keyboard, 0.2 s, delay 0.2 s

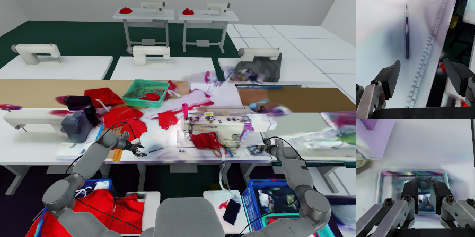R 611 1060 746, -11 74 67, 99 1 15, 19. L -206 1032 671, 56 79 24, 39 0 -92, 60. Camera 1108, 2 72 69, 100 -2 0

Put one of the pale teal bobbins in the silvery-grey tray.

R> a1 f8 w1 x4
